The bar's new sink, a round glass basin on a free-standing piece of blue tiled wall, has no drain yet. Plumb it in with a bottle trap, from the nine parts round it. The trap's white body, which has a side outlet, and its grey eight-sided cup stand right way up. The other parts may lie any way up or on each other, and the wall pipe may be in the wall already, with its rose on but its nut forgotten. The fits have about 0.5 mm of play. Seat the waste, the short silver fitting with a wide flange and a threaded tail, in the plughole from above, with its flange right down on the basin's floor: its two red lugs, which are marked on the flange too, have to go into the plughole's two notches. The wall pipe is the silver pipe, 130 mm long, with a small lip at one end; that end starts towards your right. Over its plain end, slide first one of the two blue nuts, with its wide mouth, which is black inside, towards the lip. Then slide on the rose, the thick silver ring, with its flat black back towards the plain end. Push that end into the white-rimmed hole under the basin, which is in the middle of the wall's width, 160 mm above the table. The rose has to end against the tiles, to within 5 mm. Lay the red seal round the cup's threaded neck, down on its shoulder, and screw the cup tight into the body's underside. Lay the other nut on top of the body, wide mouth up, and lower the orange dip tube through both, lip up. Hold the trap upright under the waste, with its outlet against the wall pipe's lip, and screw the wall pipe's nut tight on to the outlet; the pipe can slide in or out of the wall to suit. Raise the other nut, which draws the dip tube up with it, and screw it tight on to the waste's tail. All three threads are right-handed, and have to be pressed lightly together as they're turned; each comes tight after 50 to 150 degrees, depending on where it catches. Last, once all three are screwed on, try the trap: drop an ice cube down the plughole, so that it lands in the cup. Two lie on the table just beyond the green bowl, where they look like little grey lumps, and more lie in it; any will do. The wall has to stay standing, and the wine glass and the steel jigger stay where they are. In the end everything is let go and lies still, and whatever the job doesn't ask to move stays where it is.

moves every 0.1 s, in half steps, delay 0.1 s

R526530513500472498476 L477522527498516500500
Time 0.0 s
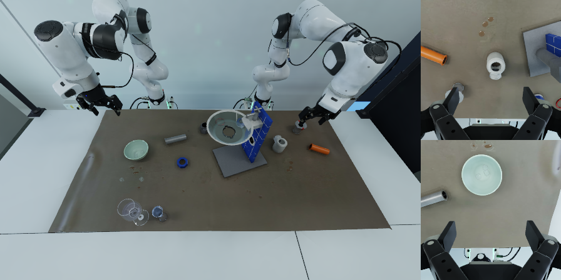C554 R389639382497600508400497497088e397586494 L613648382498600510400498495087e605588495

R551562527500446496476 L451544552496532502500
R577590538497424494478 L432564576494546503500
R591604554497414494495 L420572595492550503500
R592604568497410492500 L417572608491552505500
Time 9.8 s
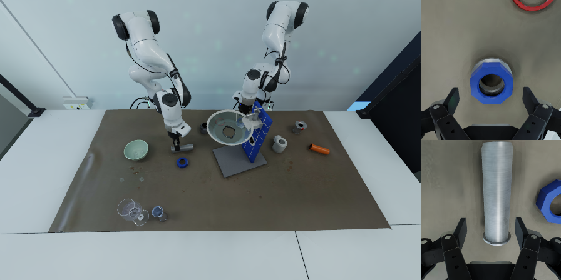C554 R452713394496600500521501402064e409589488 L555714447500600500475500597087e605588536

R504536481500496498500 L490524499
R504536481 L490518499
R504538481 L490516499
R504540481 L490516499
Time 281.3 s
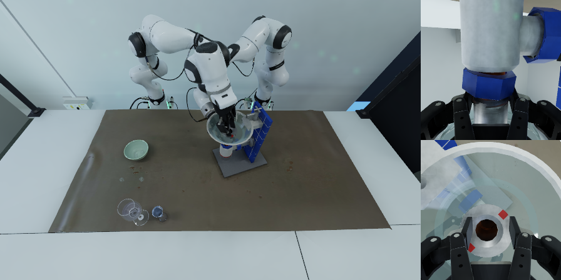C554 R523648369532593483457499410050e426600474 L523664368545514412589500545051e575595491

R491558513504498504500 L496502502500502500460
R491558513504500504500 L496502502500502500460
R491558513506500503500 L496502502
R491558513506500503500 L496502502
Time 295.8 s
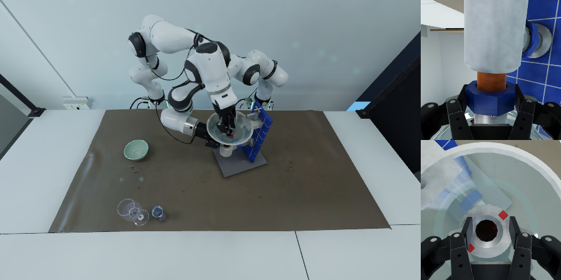C554 R523648369532593483457499410050e426600474 L524664371594511468532504595063e543635472

R489554513506500503500
R489556513506500503500
R489556513506500503500
R489556513506500503500
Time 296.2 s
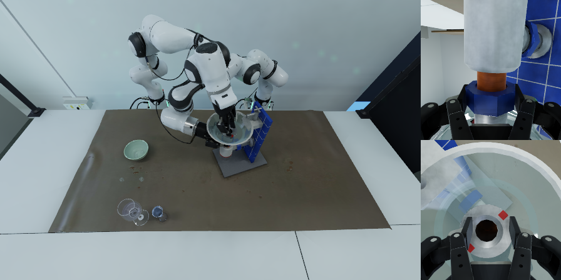C554 R523648369532593483457499410050e426600474 L524664371594512468532503595063e543634472

R489556513506500503500
R489558513506500503500
R489558513506500503500 L500500500500498500525
R489558513506500503500 L500500500500498500525
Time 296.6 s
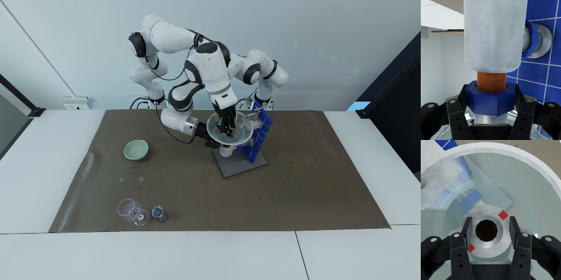C554 R523648369532593483457499410050e426600474 L524664371594512467532503595063e544634472

R489558513506500503500 L500500500500498500525
R489558513506500503500 L500500500500498500520
R489558513506500503500 L502504502500498500508
R489558513506500503500 L502508502
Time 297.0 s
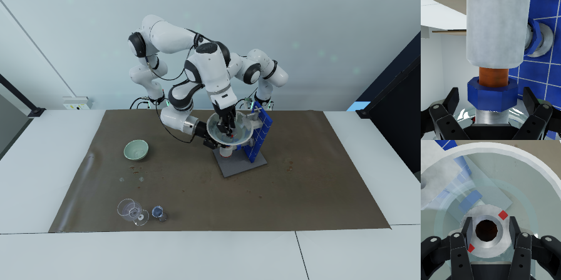C554 R523648369532593483457499410050e426600474 L524663370594513467533504594088e544634472

R489558513506500503500 L502508502
R489558513506500503500 L502508502
R489558513506500503500 L502508502
R489558513506500503500 L502508502
R489558513506500503500 L502508502
R489558513506500503500 L502506504
R489558513506500503500 L500502504
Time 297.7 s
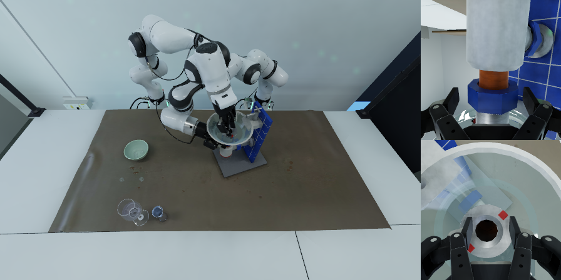C554 R523648369532593483457499410050e426600474 L524664370594512467533504595088e544634472

R489558513506500503500
R489558513506500503500
R489558513506500503500
R489558513506500503500
R489558513506500503500
R489558513506500503500
R489558513506500503500
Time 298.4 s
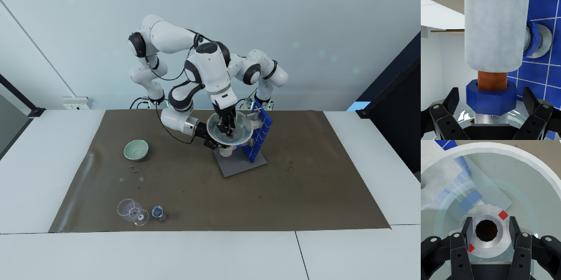C554 R523648369532593483457498410050e426600474 L525664371594512468532503595088e544634472

R489558513506500503500
R489558513506500503500 L500502498504512500500
R489558513506500503500 L500502498508524501500
R489558513506500503500 L500502496508534501500
R489558513506500503500 L506494497506540499500
R489558513506500503500 L512488503502542500500
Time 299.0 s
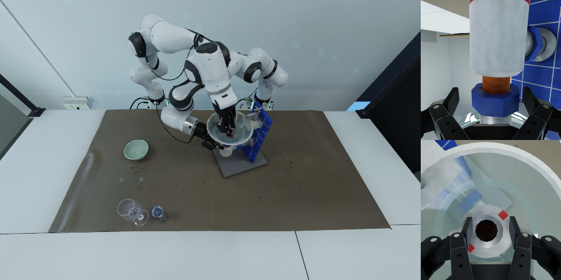C554 R523648369532593483457498410050e426600474 L522666369591514461539501592088e545630473

R489558513506500503500 L517488504500544500500
R489560513506500503500 L519492506500546500500
R489560513506500503500 L519496508500546500500
R489558513506500503500 L519498510500546500500
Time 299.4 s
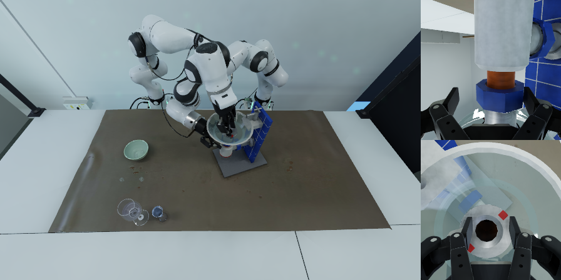C554 R523648369532593483457498410050e426600474 L521665368582514445556500583088e552617478

R489558513506500503500 L519500510500546500500
R489558513506500503500 L519500510500546502500
R489558513506500503500 L517502510500546502500
R489558513506500503500 L517502512500544502500
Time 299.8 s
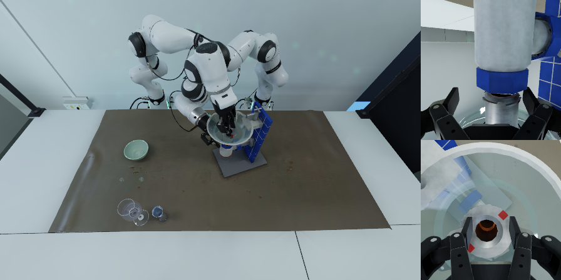C554 R523648369532593483457498410050e426600474 L520664367570513429571500570088e559607483

R489558513506500503500 L518502514500544502500
R489558513506500503500 L518502516500532502500
R489558513506500503500 L518504518500522504500
R489558513506500503500 L518502516500514504500
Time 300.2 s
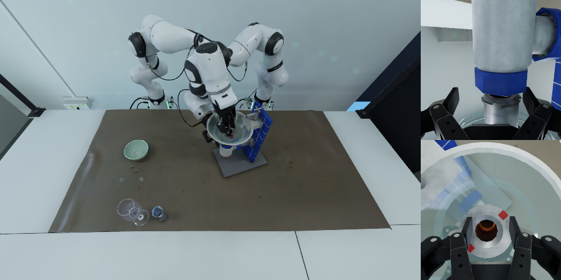C554 R523648369532593483457498410050e426600474 L521664367557513419582499557088e566600487

R489558513506500503500 L513502513500510504500
R489558513506500503500 L511504511500508504500
R489558513506500503500 L511504509500508504500
R489558513506500503500 L511502509500506502500
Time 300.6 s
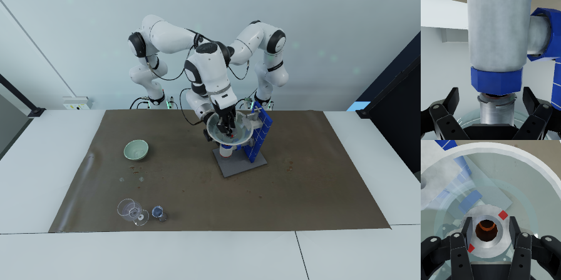C554 R523648369532593483457498410050e426600474 L521664367554514417584500555088e569599489

R489558513506500503500 L513502509
R489558513506500503500 L509502507
R489558513506500503500 L504502504
R489558513506500503500
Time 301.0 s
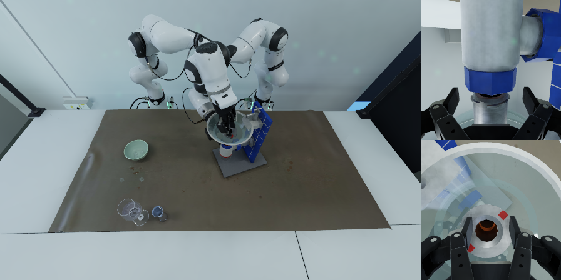C554 R523648369532593483457498410050e426600474 L523664369552514416585500553088e571597490

R489558513506500503500 L496502496
R489558513506500503500 L496502496
R489558513506500503500 L496502496
R489558513506500503500 L496502496
R489558513506500503500 L496502496
R489558513506500503500 L496502496
R489558513506500503500 L496502496
R489558513506500503500 L496502496
R489558513506500503500 L496502496
R489558513506500503500 L496502496
R489558513506500503500 L496502496
R489558513506500503500 L496502496
